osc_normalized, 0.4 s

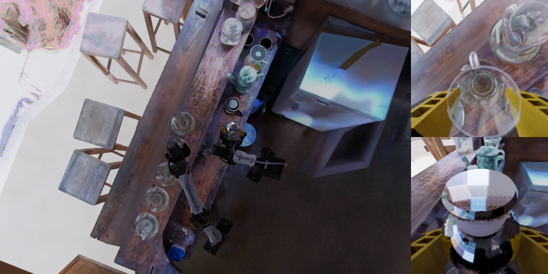R 250 -325 172, 32 -81 -50, -93 -37 -1, 83. L 460 -66 241, 36 -21 -91, -50 -86 0, 75. Camera 321 -142 1590, 3 -5 -100, -85 -52 0

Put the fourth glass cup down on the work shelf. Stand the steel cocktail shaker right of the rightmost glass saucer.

[-0.004, 0.001, 0.099, 0.002, 0.002, -0.002, -0.61, -0.001, 0.002, -0.009, 0.003, 0.004, 0.000, -0.47]
